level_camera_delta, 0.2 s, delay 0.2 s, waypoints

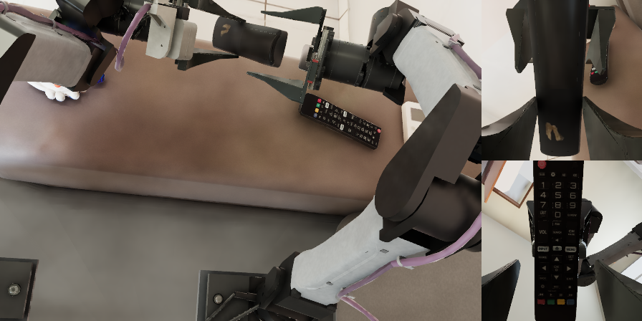R 175 501 319, -92 28 27, -6 59 -80, 78. L 136 515 331, 99 -8 -13, -6 58 -81, 45. Camera 868, 26 92 28, 96 -27 0

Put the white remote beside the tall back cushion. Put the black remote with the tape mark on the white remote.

R495498499497500502499 L500500500500500500455
